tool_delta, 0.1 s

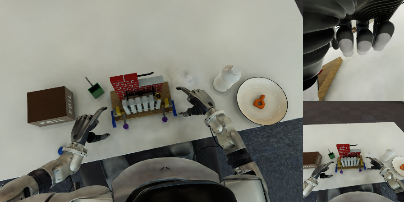R 109 692 196, -69 72 7, 13 22 -97, 79, tips -16 -47 140, -16 -144 133, 3 -76 82, 19 -75 79, 34 -83 75. L -158 665 117, 57 76 31, -3 -36 93, 79, tips -18 52 135, -18 147 127, 1 81 78, 15 83 79, 31 83 74. Camera 718, 0 96 28, 100 0 0

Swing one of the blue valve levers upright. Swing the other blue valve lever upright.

R499498500500500499505t500500500i500500500 L523517517498494477504t500501500i500499500
